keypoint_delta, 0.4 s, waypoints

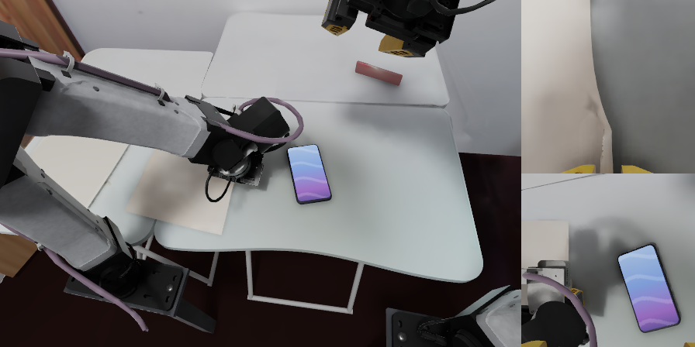R 103 228 333, -19 84 51, 93 33 -19, 52. L -87 536 361, -5 88 48, 96 18 -22, 9. Camera 554, -7 84 54, 100 8 0

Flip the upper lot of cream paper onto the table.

R501500499502501500494498503 L505494505489494509505496504
